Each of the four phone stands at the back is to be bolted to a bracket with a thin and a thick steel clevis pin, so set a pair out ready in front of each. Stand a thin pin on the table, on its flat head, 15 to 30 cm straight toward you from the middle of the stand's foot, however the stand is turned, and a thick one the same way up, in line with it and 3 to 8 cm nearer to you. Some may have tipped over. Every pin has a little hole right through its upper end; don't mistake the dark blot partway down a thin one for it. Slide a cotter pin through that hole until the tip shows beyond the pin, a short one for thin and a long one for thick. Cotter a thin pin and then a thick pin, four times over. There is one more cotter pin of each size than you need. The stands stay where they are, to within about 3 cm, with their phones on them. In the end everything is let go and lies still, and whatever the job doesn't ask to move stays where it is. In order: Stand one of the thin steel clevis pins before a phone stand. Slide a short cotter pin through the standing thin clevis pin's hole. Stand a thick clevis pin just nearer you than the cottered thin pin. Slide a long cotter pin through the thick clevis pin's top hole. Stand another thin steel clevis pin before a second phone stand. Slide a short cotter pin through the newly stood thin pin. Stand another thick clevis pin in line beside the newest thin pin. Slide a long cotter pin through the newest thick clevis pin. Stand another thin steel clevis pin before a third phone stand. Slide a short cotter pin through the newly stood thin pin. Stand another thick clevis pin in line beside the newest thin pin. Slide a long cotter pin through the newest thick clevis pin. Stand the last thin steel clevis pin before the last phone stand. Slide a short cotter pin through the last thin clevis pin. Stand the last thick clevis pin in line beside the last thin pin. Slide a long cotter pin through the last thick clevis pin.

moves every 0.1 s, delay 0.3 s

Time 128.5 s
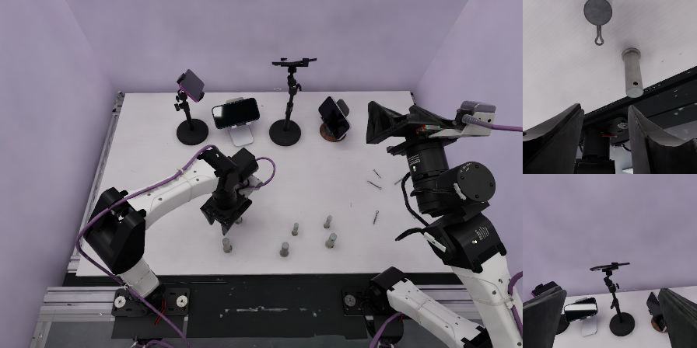C558 R562616360489472595593530520086 L474719342501600501579500439042

L503501486
L503501486500501500500
L503501487
L501501489
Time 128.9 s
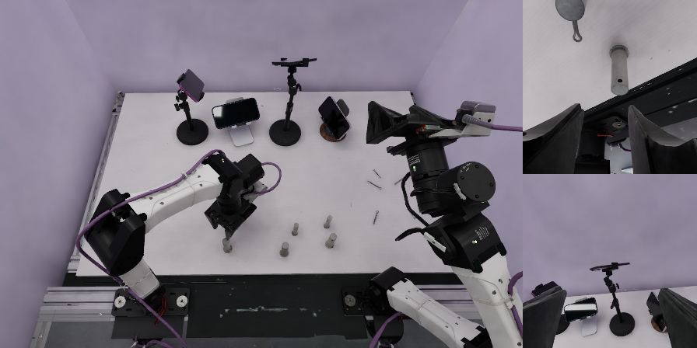C558 R562616360489472595593530520086 L476719339501600501578500437042

L499501492
L498500493
L497500493
L497501493
